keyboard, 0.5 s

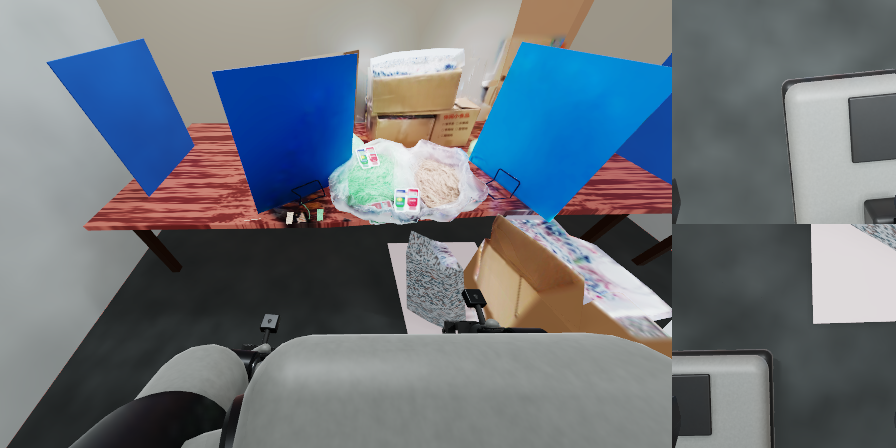R 343 654 219, 0 91 41, 100 1 -1, 89. L -176 707 167, 3 96 29, 100 0 -9, 89. Base. Camera 792, 0 72 70, 100 0 0

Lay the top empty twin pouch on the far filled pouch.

B 24 -1 0.1
